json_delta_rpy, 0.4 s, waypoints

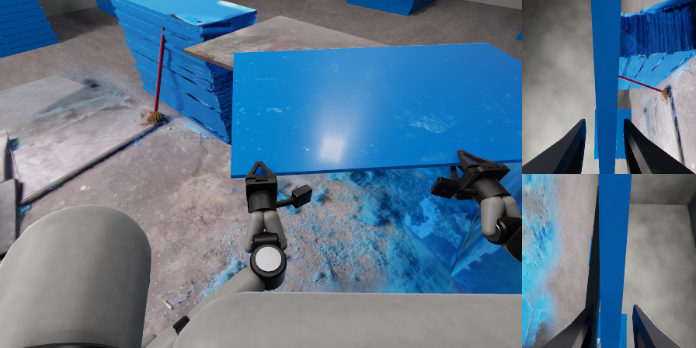R 539 -426 3, 100 7 -1, 1 1 100, 31. L 500 72 -2, 100 8 -1, -1 -1 -100, 31. Base. Camera 64 63 449, 68 1 -73, 1 -100 0

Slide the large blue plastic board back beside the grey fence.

{"right": {"position": {"x": 2.8, "y": 1.8, "z": -1.4}, "rotation": {"roll": 0.1, "pitch": 0.0, "yaw": 0.0}, "grip": 0.00}, "left": {"position": {"x": 3.6, "y": 0.9, "z": 2.0}, "rotation": {"roll": -0.1, "pitch": -0.1, "yaw": 0.0}, "grip": 0.00}, "base": {"forward": 0.0, "left": 0.1, "turn_left": 0.0}}
